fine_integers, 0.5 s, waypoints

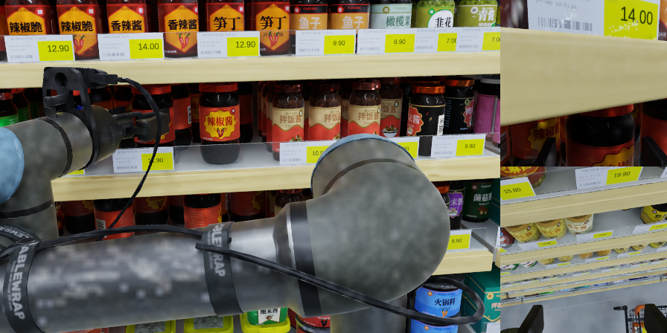R 371 -458 -124, 49 1 -87, -1 -100 -2, 88. L 410 705 87, 93 -36 2, -36 -93 1, 76. Camera -376 527 236, 96 2 -29, 2 -100 -1
37132,-45819,-12351,-30266,168,-7836,8756,40994,70535,8696,19937,-3628,20409,7593

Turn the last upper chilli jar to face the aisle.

37131,-45818,-12351,-30266,167,-7836,8760,34802,74144,8678,21582,-590,22122,7615
